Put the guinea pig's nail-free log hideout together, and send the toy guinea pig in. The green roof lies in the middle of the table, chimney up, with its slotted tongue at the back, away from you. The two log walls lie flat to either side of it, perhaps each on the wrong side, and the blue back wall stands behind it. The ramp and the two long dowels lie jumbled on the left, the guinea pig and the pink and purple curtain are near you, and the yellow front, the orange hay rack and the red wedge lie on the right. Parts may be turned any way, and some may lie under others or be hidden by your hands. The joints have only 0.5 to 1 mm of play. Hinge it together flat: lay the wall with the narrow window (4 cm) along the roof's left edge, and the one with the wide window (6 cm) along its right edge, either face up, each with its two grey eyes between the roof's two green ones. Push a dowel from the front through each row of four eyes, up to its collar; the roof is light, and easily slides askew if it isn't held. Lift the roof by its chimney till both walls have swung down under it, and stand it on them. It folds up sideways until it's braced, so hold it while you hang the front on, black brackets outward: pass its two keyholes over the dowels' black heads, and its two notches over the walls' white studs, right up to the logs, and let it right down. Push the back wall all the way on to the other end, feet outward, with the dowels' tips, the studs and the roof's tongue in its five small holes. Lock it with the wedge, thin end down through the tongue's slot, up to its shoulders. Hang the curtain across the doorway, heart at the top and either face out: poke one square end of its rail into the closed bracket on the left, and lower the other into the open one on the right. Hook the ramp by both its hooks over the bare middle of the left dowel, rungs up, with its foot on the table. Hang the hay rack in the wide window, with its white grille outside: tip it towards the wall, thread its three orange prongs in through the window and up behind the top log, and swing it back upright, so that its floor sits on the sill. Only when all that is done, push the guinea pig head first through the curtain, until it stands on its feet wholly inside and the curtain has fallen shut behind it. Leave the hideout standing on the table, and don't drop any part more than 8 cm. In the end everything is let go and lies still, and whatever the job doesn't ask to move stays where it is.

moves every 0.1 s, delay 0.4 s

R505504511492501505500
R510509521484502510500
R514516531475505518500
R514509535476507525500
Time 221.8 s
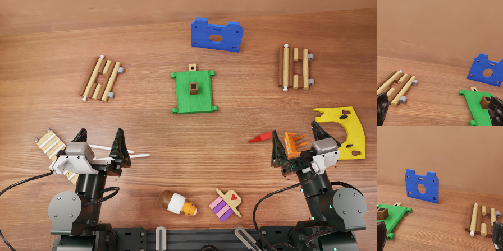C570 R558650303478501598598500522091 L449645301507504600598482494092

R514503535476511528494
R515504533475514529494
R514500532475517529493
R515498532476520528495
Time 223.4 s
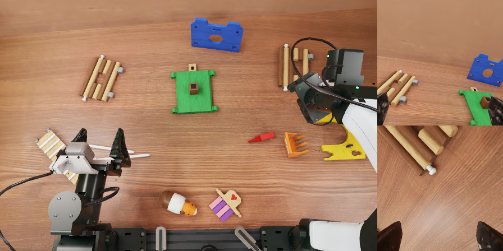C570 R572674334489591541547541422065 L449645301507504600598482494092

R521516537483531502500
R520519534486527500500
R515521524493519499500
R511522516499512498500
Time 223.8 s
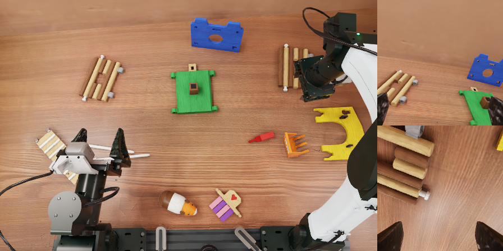C570 R577679344489599513515514402064 L449645301507504600598482494092

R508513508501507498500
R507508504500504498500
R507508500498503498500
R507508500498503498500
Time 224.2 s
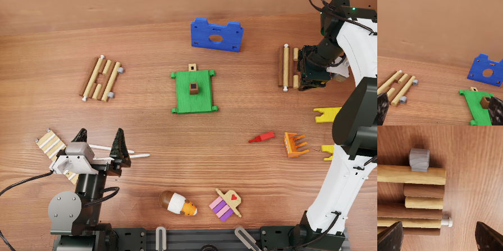C570 R580686352488599499492499400064 L449645301507504600598482494092

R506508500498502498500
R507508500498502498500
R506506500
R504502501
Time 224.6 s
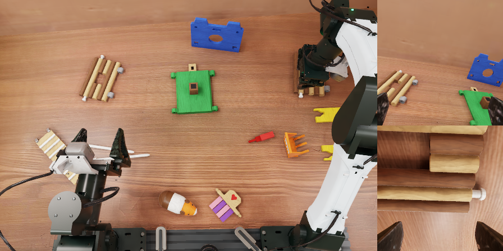C570 R581686354489599502489500401064 L449645301507504600598482494092

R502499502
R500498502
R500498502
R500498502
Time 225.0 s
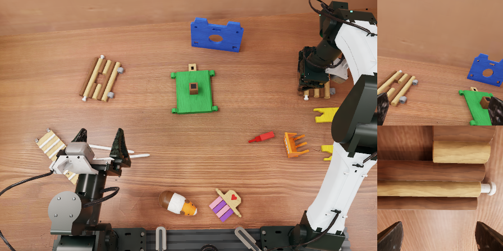C570 R582689353490599499488498401064 L449645301507504600598482494092

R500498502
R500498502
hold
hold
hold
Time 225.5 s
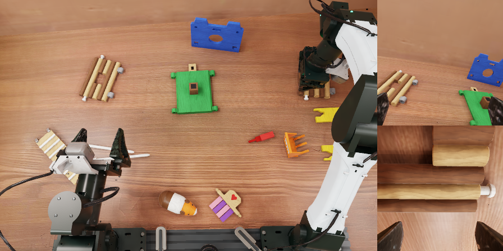C570 R582689354491600500487498401064 L449645301507504600598482494092

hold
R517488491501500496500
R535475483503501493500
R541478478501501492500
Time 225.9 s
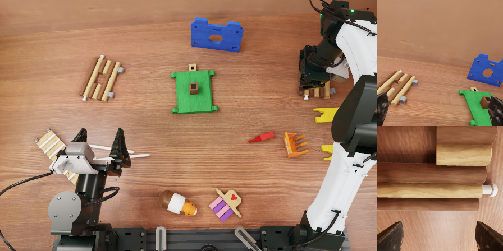C570 R582688354491600500487499401064 L449645301507504600598482494092

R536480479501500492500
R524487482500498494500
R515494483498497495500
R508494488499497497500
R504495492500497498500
